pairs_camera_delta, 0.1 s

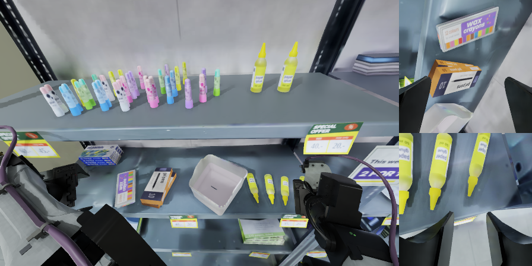R 350 218 492, 37 -5 93, 93 -8 -37, 39. L -334 173 441, -21 38 90, -31 -90 31, 87. Camera 557, -3 -82 -57

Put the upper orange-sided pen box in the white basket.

R: position x=+17 y=-35 z=+32 rotation rx=+7.7 ry=+5.7 rz=+5.3 grip=-1 | L: position x=+15 y=-1 z=+7 rotation rx=+1.3 ry=+1.2 rz=+14.7
